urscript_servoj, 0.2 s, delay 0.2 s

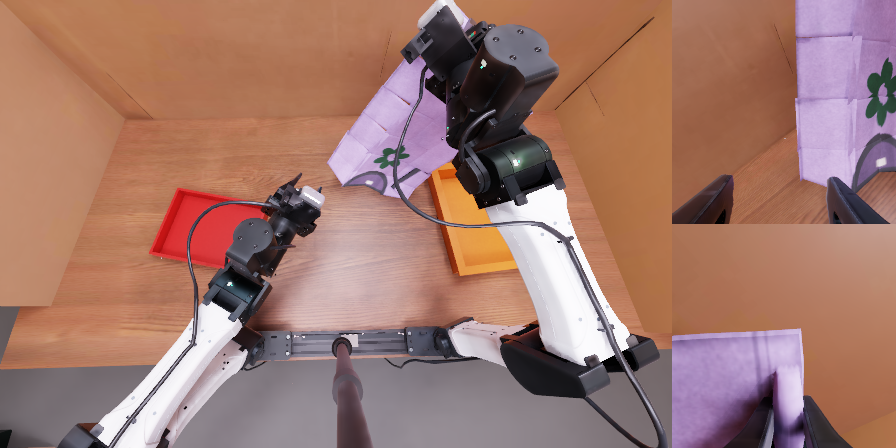R joints 21 88 102 -16 30 -57, 457 -173 518, 98 -18 -3, -7 -52 85, 11. L joints -29 55 37 10 -4 24, 318 85 308, 90 -42 -14, -44 -80 -42, 45. Camera 63 32 796, 33 -1 -94, -2 -100 0
servoj([0.3647, 1.5445, 1.7824, -0.2796, 0.5319, -0.9934]) # right
rq_move(223) # right
servoj([-0.5105, 0.9645, 0.6416, 0.1721, -0.0733, 0.4238]) # left
rq_move(130) # left

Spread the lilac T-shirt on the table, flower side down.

servoj([0.3773, 1.5097, 1.7697, -0.2551, 0.5361, -0.9906]) # right
rq_move(255) # right
